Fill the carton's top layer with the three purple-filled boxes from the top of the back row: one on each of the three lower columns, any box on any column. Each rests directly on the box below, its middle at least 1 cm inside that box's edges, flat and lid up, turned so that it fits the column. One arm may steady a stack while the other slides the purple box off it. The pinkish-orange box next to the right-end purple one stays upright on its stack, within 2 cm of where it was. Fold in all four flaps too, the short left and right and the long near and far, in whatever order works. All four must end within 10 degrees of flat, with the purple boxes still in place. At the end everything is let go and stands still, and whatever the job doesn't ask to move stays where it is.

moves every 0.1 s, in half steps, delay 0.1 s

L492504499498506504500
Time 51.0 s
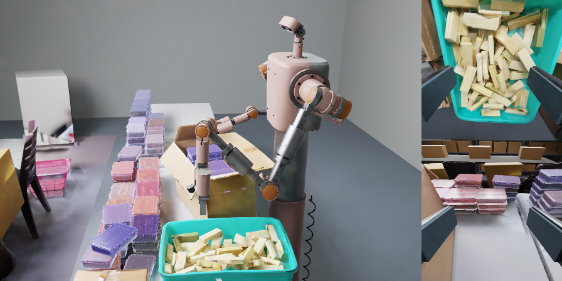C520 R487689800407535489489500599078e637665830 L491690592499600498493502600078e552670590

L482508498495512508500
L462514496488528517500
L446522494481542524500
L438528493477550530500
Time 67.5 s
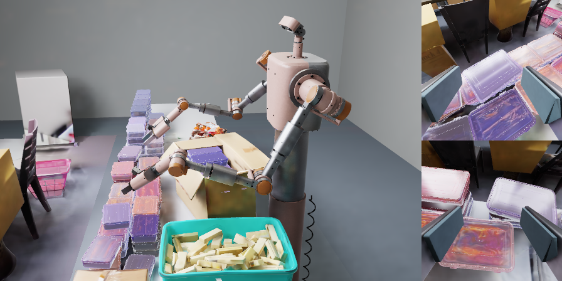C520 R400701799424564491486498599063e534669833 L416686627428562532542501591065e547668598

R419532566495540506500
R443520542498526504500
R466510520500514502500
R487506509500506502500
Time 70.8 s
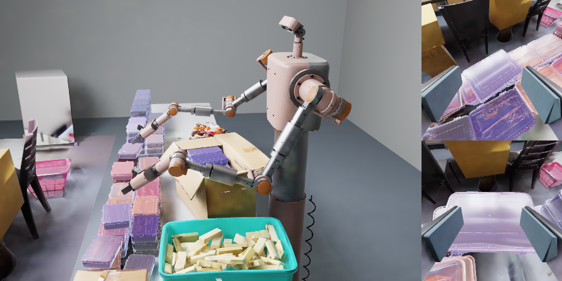C520 R387707822421561505507501600063e527665831 L416686627428562532542501591065e547668598

R504496500
hold
hold
R506498505508496499500
R509498507518490500500
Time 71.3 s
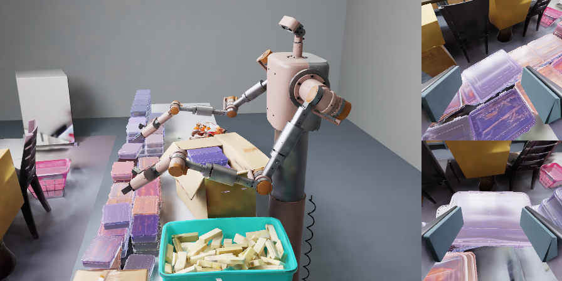C520 R388706823421561506506499600063e530665833 L416686627428562532542501591065e547668598

R520494516544474503500
R532494523566460505500
R539498532580452506500
R541504534588448507500
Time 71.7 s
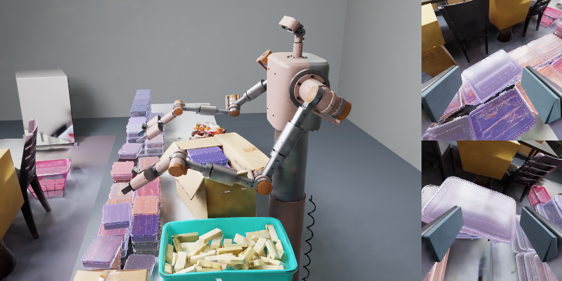C520 R393705827417555509482457589063e535665842 L416686627428562532542501591065e547668598

R540520538592446506500
R540534538594446506500
R536546538584452505500
R530550535574456504500
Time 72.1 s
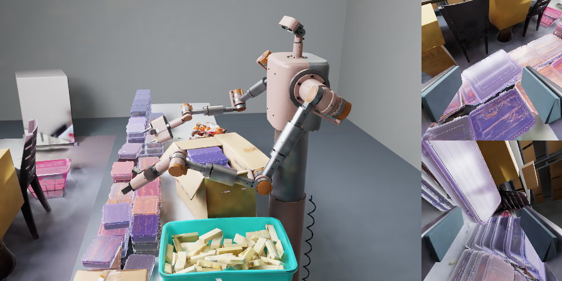C520 R401711834411544509461414533063e543662855 L416686627428562532542501591065e547668598

R520536524548470503505
R512522517528484501505
R505508507512494501500
hold
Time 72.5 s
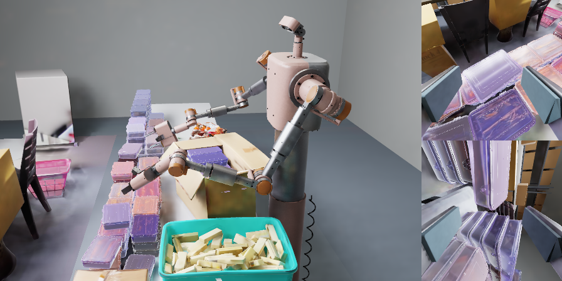C520 R403716837409541506460409505067e546660859 L416686627428562532542501591065e547668598

hold
hold
hold
R484512498
R470522497
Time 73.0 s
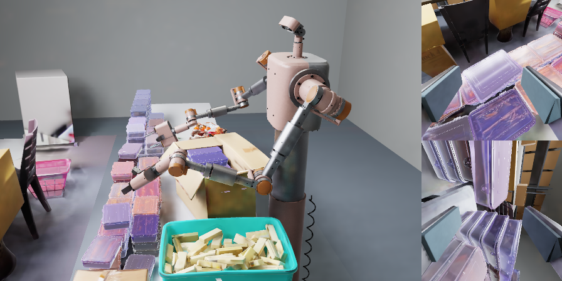C520 R403716838409540506460408505067e545660858 L416686627428562532542501591065e547668598

R458528496
R450528495
R452526499
R456520499
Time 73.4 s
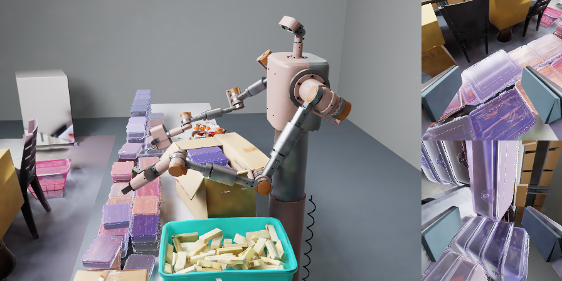C520 R394722838409540506460408505067e537661852 L416686627428562532542501591065e547668598

R462516502
R464514500
R478510500
R492502497
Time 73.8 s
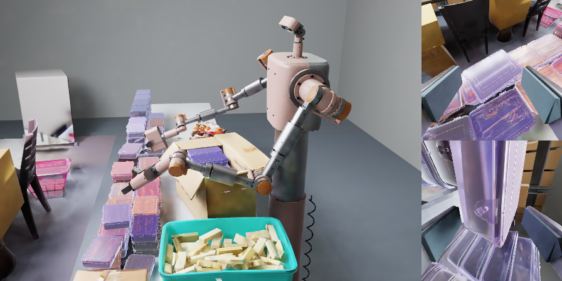C520 R387725838409540506460408505067e530659847 L416686627428562532542501591065e547668598

hold
hold
hold
R500498502500500500481
R500494500500500500481
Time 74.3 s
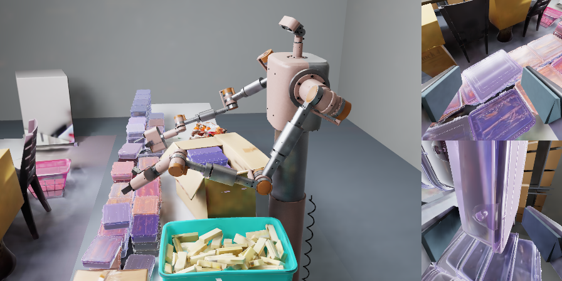C520 R387725838409540506460408505056e529659846 L416686627428562532542501591065e547668598

R498488500500500500482
R496480500500500500487
R494474501500500500472
R494468501500500500474
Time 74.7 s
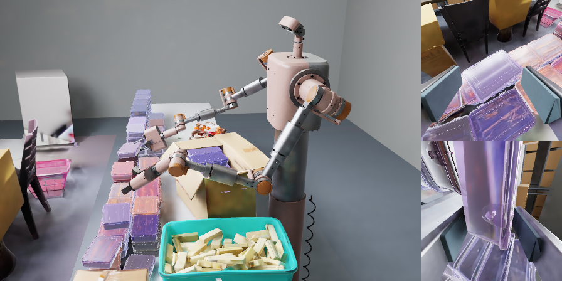C520 R387722838409541506459409504046e529658848 L416686627428562532542501591065e547668598

R494466501500500500475
R494464501500500500475
R496452500
R498440500
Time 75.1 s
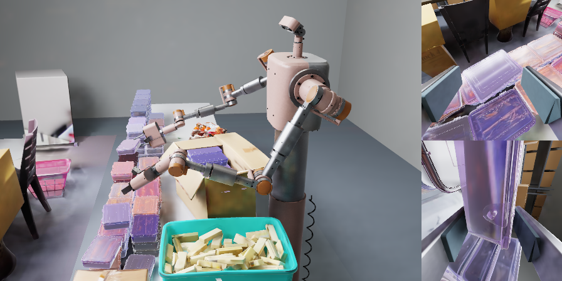C520 R386715838409541506459409503045e529654852 L416686627428562532542501591065e547668598

R504436500
R510436499e519492528
R508460501e517500514
R502484500
